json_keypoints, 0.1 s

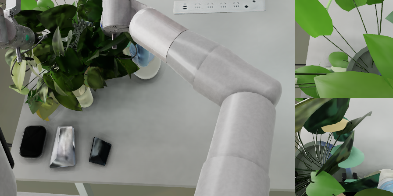R 583 24 131, 41 32 -85, 14 -95 -29, 14. L 562 183 128, 47 -10 -88, 11 -98 17, 13. Camera 9 -211 857, 46 14 -88, 5 -99 -13
{"right": {"points": [534.0, -13.9, 233.7, 580.9, 40.5, 136.1, 585.7, 8.5, 126.4]}, "left": {"points": [505.9, 195.3, 233.0, 563.8, 167.2, 130.4, 560.1, 199.4, 124.8]}}

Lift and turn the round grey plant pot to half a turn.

{"right": {"points": [534.7, -15.5, 226.6, 582.5, 31.6, 126.6, 585.2, 12.6, 121.0]}, "left": {"points": [505.2, 193.0, 228.0, 562.5, 170.5, 124.5, 560.4, 190.1, 121.0]}}
